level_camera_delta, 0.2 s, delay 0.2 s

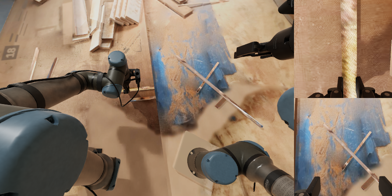R 350 354 296, 0 89 46, 100 0 -1, 87. L -128 739 352, 2 100 1, 10 0 -100, 21. Camera 755, 0 93 36, 100 0 0

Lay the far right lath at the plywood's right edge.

L500502499500500500515
